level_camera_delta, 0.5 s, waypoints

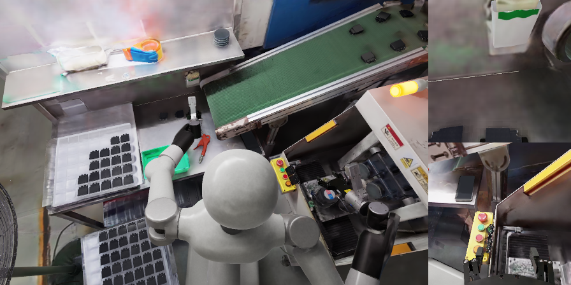R 493 981 344, -25 58 77, 95 -2 32, 69. L -138 1207 848, -12 55 83, 99 0 14, 55. Camera 1224, -1 88 47, 100 1 0

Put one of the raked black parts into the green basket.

L488439439498528501459
